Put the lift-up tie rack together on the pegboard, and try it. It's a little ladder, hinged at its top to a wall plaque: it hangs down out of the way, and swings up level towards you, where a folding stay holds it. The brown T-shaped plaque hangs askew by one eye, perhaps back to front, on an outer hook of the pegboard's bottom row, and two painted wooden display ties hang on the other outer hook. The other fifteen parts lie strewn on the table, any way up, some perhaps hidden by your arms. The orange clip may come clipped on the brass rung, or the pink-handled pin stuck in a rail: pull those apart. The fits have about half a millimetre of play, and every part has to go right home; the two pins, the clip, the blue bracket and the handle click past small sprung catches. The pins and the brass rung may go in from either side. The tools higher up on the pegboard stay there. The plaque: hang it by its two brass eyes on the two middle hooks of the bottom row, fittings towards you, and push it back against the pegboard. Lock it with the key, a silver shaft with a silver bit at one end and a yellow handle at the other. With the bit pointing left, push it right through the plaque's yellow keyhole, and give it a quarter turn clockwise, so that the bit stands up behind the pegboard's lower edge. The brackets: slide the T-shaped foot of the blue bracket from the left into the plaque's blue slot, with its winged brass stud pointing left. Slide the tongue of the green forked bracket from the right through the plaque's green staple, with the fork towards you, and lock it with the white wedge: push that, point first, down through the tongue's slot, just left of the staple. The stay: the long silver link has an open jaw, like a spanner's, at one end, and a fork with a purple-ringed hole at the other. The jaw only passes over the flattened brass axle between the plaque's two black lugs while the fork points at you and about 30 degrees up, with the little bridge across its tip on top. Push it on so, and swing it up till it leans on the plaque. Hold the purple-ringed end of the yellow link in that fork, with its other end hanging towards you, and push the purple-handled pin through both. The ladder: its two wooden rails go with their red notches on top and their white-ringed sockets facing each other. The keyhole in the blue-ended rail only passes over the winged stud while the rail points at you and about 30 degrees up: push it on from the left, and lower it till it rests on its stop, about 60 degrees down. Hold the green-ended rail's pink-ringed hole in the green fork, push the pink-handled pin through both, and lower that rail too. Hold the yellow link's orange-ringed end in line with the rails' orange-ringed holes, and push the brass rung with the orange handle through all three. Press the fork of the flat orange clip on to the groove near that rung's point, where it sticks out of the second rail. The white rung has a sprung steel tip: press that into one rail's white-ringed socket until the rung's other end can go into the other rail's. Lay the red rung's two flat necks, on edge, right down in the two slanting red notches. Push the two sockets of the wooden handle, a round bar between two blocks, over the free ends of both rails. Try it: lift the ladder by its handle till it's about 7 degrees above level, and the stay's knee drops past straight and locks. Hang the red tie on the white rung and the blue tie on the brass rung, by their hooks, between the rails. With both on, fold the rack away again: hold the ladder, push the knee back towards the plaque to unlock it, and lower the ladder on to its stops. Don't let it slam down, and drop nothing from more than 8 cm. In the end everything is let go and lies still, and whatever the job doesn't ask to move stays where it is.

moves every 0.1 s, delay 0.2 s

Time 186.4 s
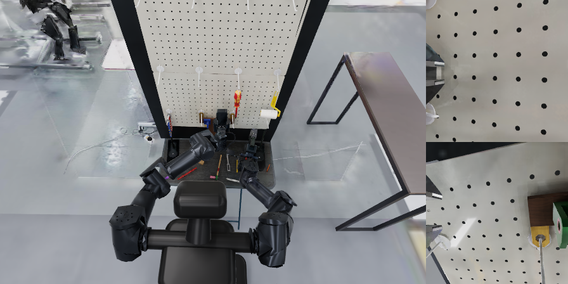C556 R559764446522455587507412453031e572753326 L512735454503520598600499497016e441737351

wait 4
L500501500
L499503500
L499506500
L498509499e492494504
L499508499e491492506
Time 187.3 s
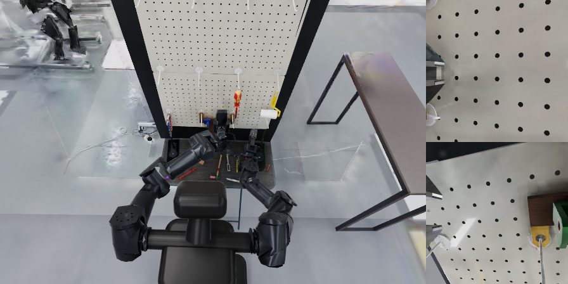C556 R559764446522455587507412453031e572753326 L511736454503519598600499497016e440736351

L498502501
L500500500
L499502500
L499503500e496494504
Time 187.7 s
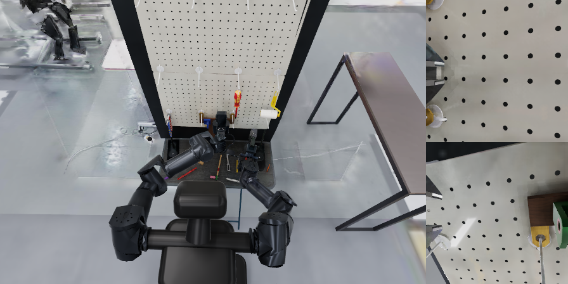C556 R559764446522455587507412453031e572753326 L511738454504520598600499496016e438735353

L500505500e496492505
L499503501
L499504500
L499505500
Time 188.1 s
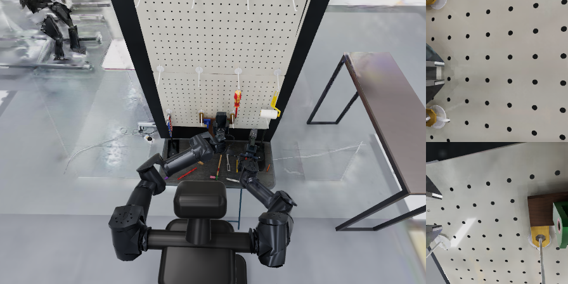C556 R559764446522455587507412453031e572753326 L511739454504520598600499496016e437733353

L500506500
L501507500e499495503
L501506499e498494504
L500504500
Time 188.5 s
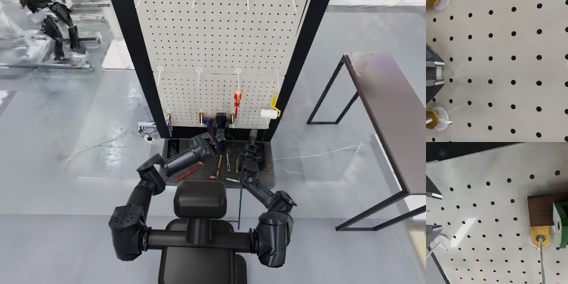C556 R559764446522455587507412453031e572753326 L511741454504520598600499497016e437733353

L500504500
L500504500
L501504500
L501503500
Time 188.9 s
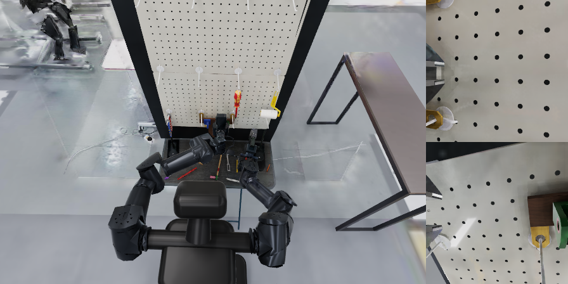C556 R559764446522455587507412453031e572753326 L511742454503519598600499497016e436732354

L500502499e499496502
Le499496502
hold
hold
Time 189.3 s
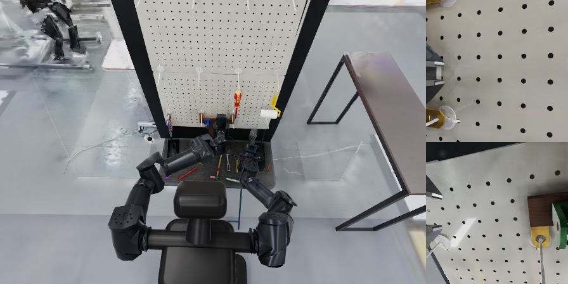C556 R559764446522455587507412453031e572753326 L511743454504520598600499497016e436732354

hold
L500501500
L501503500
L501505500
L501508500
L501510500
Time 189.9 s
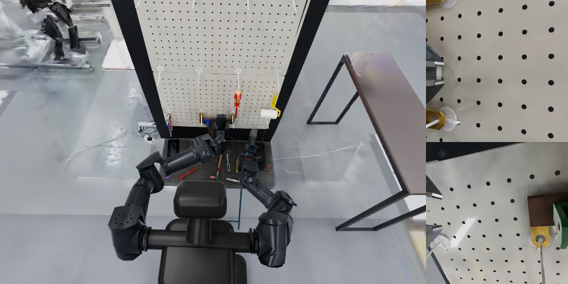C556 R559764446522455587507412453031e572753326 L511743454503520598600499497016e436732354

L501510500e500497502
L501510499e500496502
L500507500
L500506500
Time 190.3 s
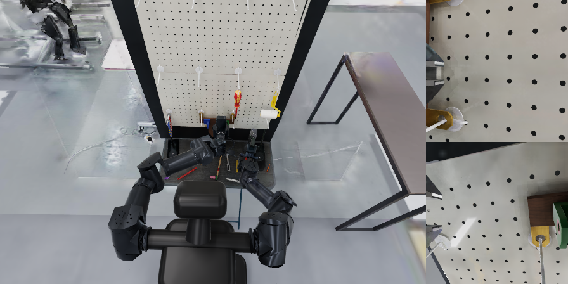C556 R559764446522455587507412453031e572753326 L511747454503520598600499497016e437732354

L500505500
L500505500
L500505500
L500504500
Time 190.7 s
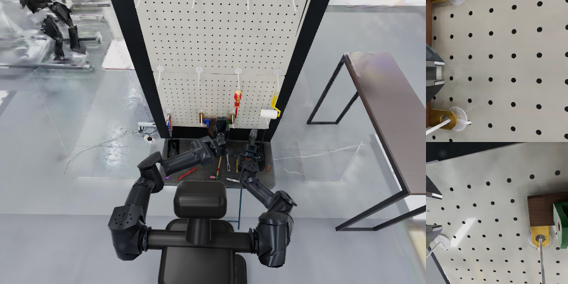C556 R559764446522455587507412453031e572753326 L511747454503519598600499497016e437731354

L500504499
L500504499
L500504499
L500504499
L500504499
L500504500
L500503500
L500503500
L500503500
L500503500
L500503500
L500503499
L500503499
L500503500
L500503500
L500503500
L500504500
L500505500
L500506499
L500507499
L500507499
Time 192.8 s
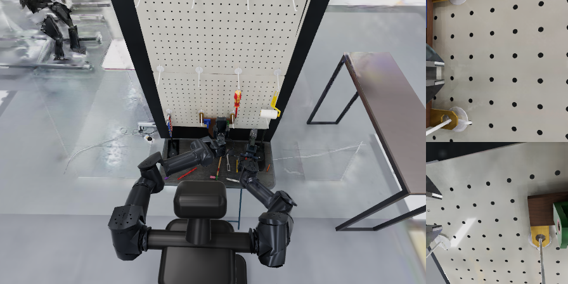C556 R559764446522455587507412453031e572753326 L511748454503519598600499497015e437732354

L500506500
L500506499
L500506499
L500506499
L500506499
L500506499
L500506499
L500506499
L500506499
L500506499
L500506499
L500506499
R499503499499500502500 L500506499
R498506497497500504500 L500506499
R494513494494500508500 L500505499498500501514
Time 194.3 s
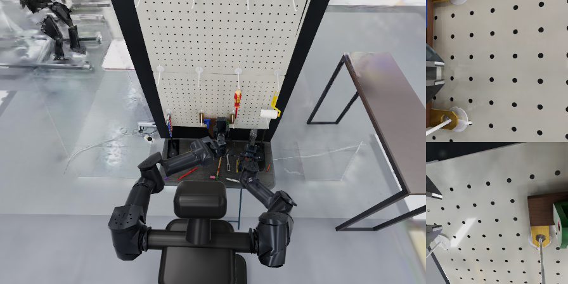C556 R559764446522456587507412453031e572754325 L511748454503519598600499497015e437732354

R492519492492501512500 L500504499
R490524490491501514500 L500501500499500500507
R487525488491500516500 L501495500
R488526488490500516500 L501493497
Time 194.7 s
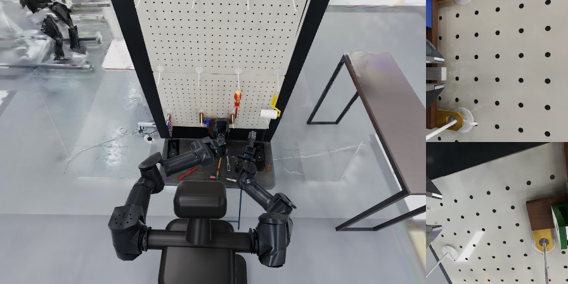C556 R556771443529468590521410462031e571756323 L511750454503521598600500497026e437732354

R488526488490501516500 L501492494502500500500e494494503
R488525488490501516500 L500492488e490496503
R488525488489500516500 L500491483
R489525488490501516500 L501491481
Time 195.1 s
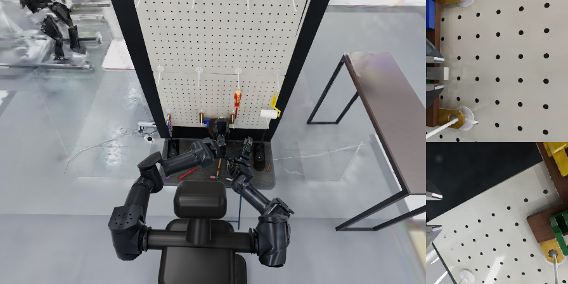C556 R552780439535486593539412473031e568759319 L511749451502520598600500498025e436731354

R489525488490501516500 L501493481
R487526488490501516500 L501495486
R489524488490501515500 L501496490
R488525488490501516500 L501497495
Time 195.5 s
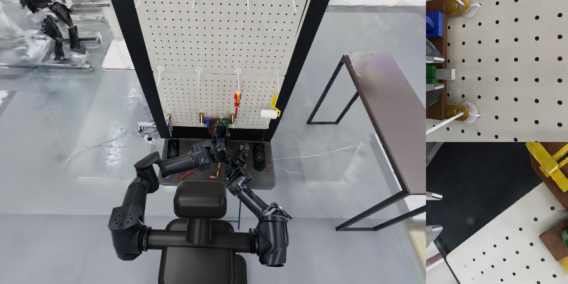C556 R547791435536511593561422486031e565762314 L511747444503519598600500497025e432732354

R489524488490501516500 L501497498
R488525488490501516504 L500497500
R489524488490501516500 L501497500
R489525488490501516500 L500497500
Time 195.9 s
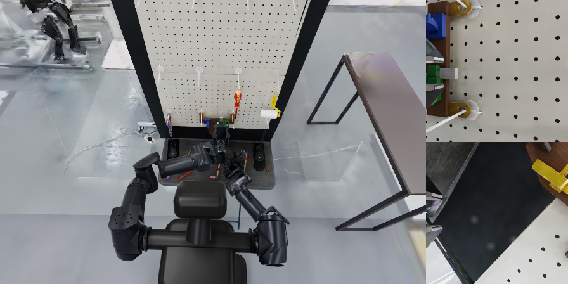C556 R542801430532532589577437495032e563764311 L511746443503519598600500497025e431732354

R489524488490501515500e501501497 L500497500
R489524487490501515500e502500498 L501497500
R492521490491501515500 L501497500
R491523490490501516500 L501497500
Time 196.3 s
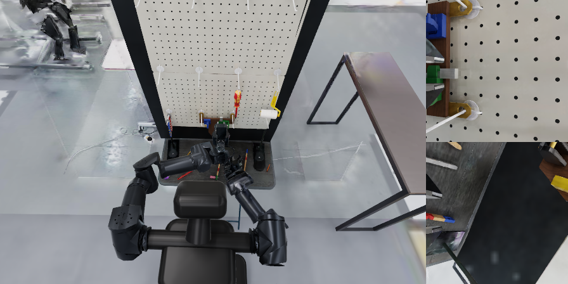C556 R536812425523552583590456503034e561765309 L511747443503519598600500497025e431732354

R489526488489501515500 L501497500
R491524488490501514500 L501497500
R492521489492501512500e505499501 L501497500
R495517491494501509500e508498503 L501497500
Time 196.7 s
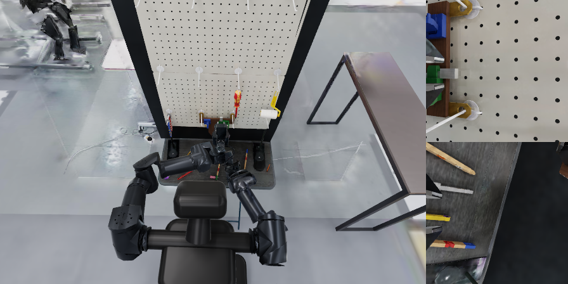C556 R532821422510566574597478506034e560765309 L511747443503519598600500497025e431732354

R499512495495500506500 L500498500e498495503
R497509497496500506500 Le498495503
R498508497497501505500
R497507497497500505500
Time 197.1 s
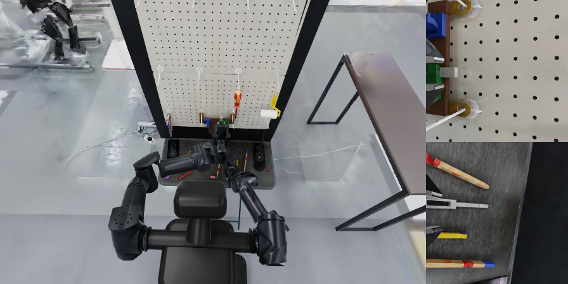C556 R529826419502573569599490507034e561765309 L511746443503519598600500497025e431731355

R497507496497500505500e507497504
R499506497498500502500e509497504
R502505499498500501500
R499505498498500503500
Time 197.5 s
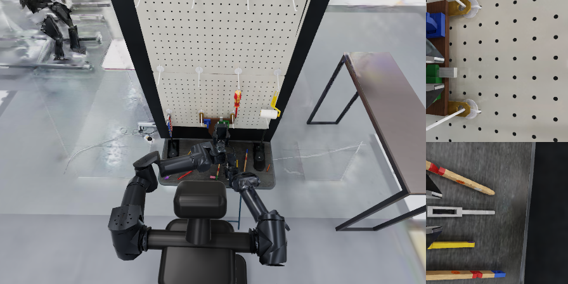C556 R528829417498575566600497507034e562764310 L511746443503519598600500497025e430731355

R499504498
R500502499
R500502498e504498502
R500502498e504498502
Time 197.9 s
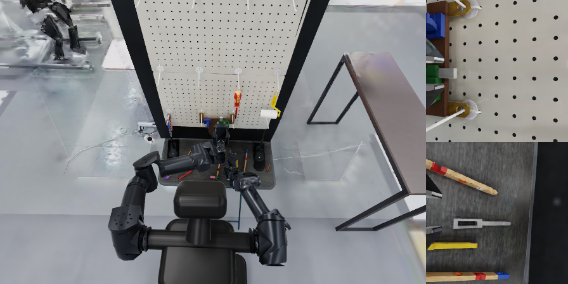C556 R528830417496576565600499507034e563764311 L511746443503519598600500497025e430731355

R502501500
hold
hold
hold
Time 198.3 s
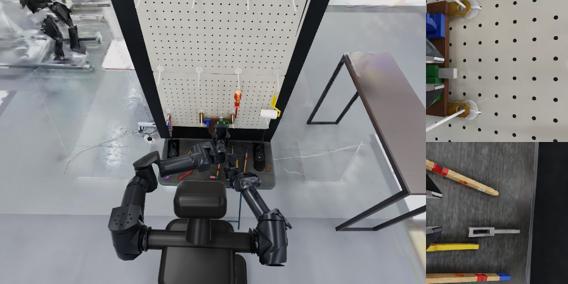C556 R527830417496576565600500507034e564764311 L511746443503519598600500497025e430731355

hold
R502501504499501500500
R504500508
R506498517500502500500
R508497521500503501500
R506497518
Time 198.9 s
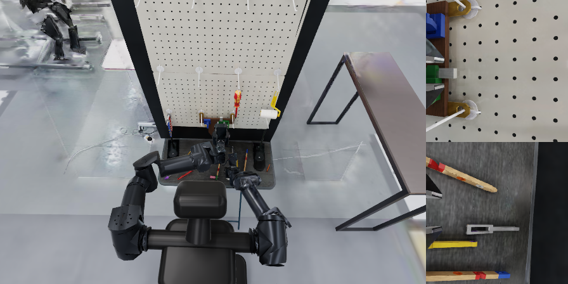C556 R529831420497577564600499505034e563763314 L511746443503519598600500497025e430731355

R505497515e503492515
R504498513500501500500e503492514
R507498513
R504498511501502500500
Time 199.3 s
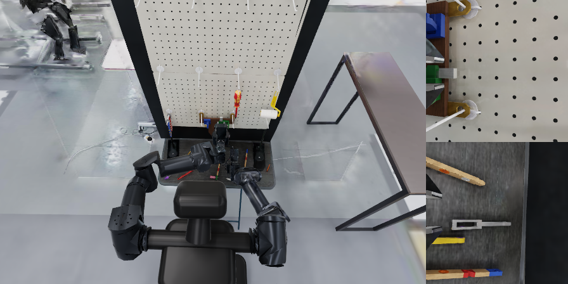C556 R531830426498577564600500503034e563760319 L511746443503519598600500497025e430731355

R501499508
R500500506
R502499507e503494509
R502498507500501500500e504493510
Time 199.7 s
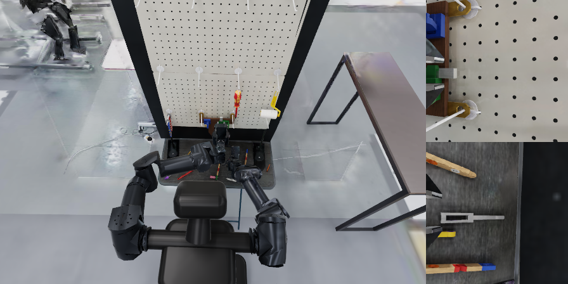C556 R533830429500577564600500501034e563759322 L511746443503519598600500497025e430731355

R505498507
R502499505
hold
hold
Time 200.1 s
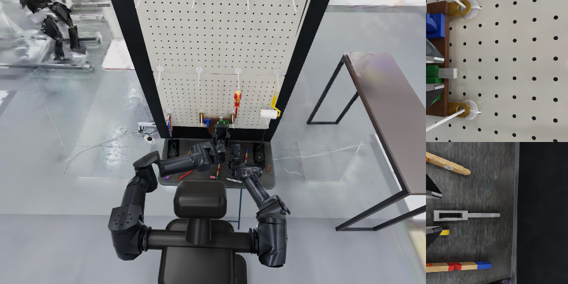C556 R534829432500577564600500499034e563757325 L511746443503519598600500497025e430731355

hold
hold
hold
hold
hold
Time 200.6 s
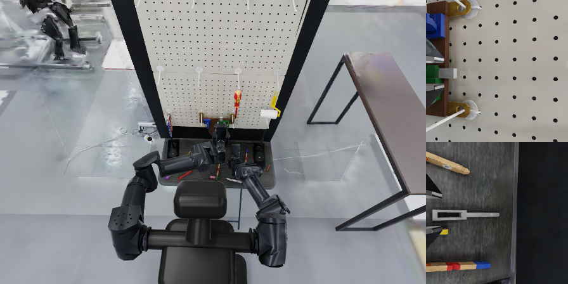C556 R534829432500577564600500500034e562757326 L511746443503519598600500497025e430731355

R500504502
R500509504
R499515506
R498516508
R499512506
R499508506
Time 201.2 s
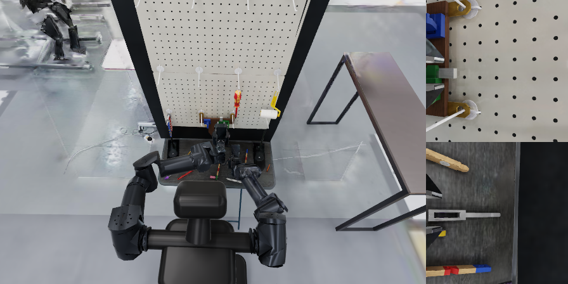C556 R533835434500576565600500500034e560756328 L511746443503519598600500497025e430731355

R500508506
R499505504e498493510
R500504504e499492510
R504505506
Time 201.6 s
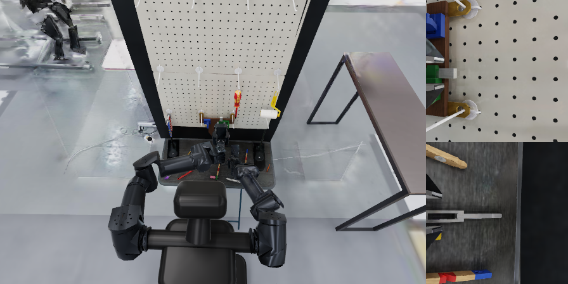C556 R532838436499577564600502500034e556754332 L511746443503519598600500497025e430731355

R503505504
R499503503500500500494
R501503503500500500494
R502502501499500500487
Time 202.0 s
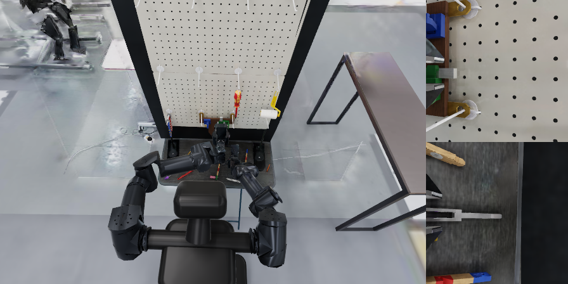C556 R533839438500576565600500500033e555752334 L511746443503519598600500497025e430731355

R503500500500500500490
R503500500500500500489
R504501499500500500493
R503501499
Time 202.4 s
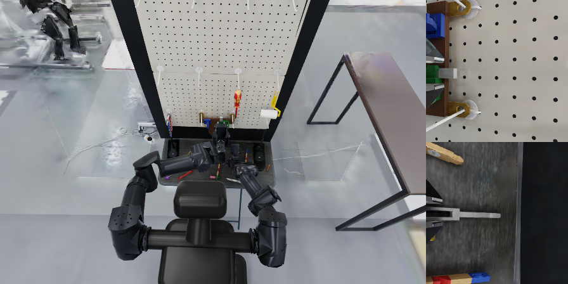C556 R534840439500576565600500500019e554751335 L511746443503519598600500497025e430731355

R502501499e504498502
R500501499499500500484
R503501499500500499484
R503501499500500499484
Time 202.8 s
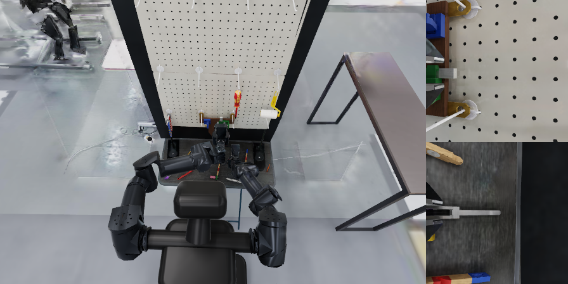C556 R534840439499576564600501500017e555751336 L511746443503519598600500497025e430731355

R502501499
R502501499
R502501499
R502501499
R502501499
R502501499
R502501499
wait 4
R500497499 L497503496498502498500
R500493498 L494506491497504497500
R498483497 L487512483494506495500
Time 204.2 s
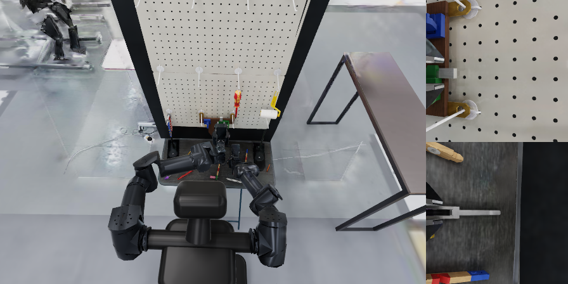C556 R535839438500577564600499500017e557751335 L511746442504520598600499496025e428731354

R497476497 L484517476491508494500
R498480499 L487513482494506495500
R494483495503498503490 L487513481494506495500
R490481489505497505490 L485517476492508493500
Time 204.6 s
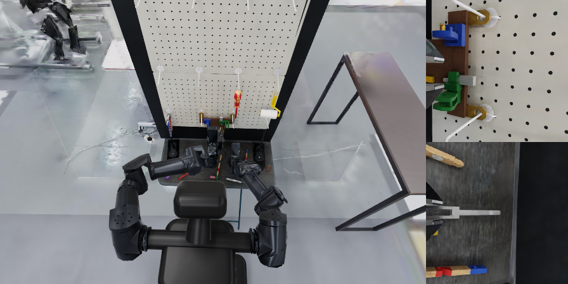C556 R535833437500577564600499500017e563752331 L505751435514528595599491488025e416733351

R490482488504497505490 L482516478492508494500
R487484484506495506490 L483516477492508494500
R481482481508494507490 L483516475492508493500
R481487479507494507490 L483517477492507494500
